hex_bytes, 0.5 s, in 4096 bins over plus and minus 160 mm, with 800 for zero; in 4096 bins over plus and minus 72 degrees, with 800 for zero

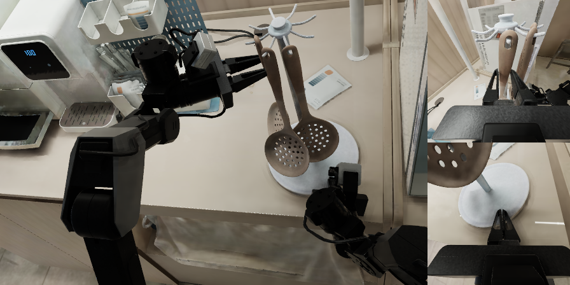R 18 848 448, -5 46 89, 95 30 -10, 0. L -71 525 523, 96 11 24, 23 10 -97, 23. Camera 871, -24 79 57, 96 29 0

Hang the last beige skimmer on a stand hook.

800800800802802802FFF7ED80180E8008008008DC
